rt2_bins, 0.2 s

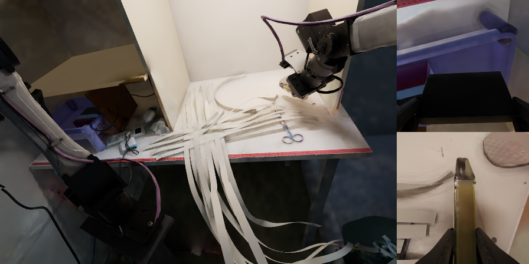R 495 47 60, 50 35 -79, 71 -69 14, 20. L 126 764 192, 22 22 -95, -14 97 19, 81. Camera -88 1 422, 61 47 -63, 44 -87 -23

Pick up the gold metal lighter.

0 124 132 154 147 126 126 255 122 123 138 133 135 121 77
